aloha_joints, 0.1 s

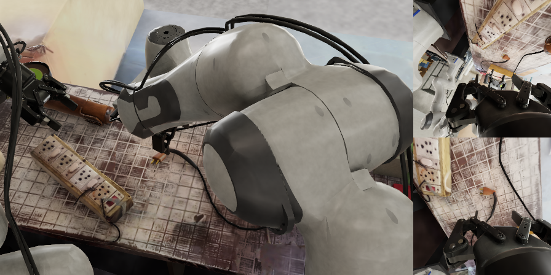R joints 35 21 2 -120 0 141 145, 472 117 105, 1 1 -100, 94 -33 1, 87. L joints 25 19 10 -115 -35 85 126, 420 351 199, -19 -80 -56, 93 4 -36, 88. Camera -96 -72 953, 57 11 -82, 19 -98 0
[0.443, 0.333, 0.174, -2.014, -0.619, 1.486, 2.204, 1.00, 0.613, 0.373, 0.034, -2.086, -0.002, 2.464, 2.531, 0.99]

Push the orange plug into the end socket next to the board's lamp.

[0.443, 0.333, 0.174, -2.014, -0.619, 1.486, 2.204, 1.00, 0.616, 0.385, 0.032, -2.072, -0.003, 2.448, 2.541, 1.00]
